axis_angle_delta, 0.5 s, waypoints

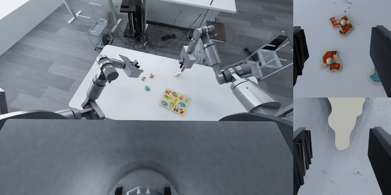R 645 -332 75, -10 -1 -100, 99 13 -10, 36. L 537 40 189, 42 -57 -71, -80 -60 0, 40. Base. Head 0 68. Camera 63 0 765, 39 -2 -92, 1 -100 2

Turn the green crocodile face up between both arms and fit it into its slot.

right position: 0.2 -1.9 -3.4; rotation: -0.75 0.57 -0.34 2.8; gripper: 3.6
left position: 0.0 0.0 0.0; rotation: -0.75 -0.02 0.66 0.1; gripper: 4.0
base: 0.0 0.0 0.0
head: 0.0 -0.1
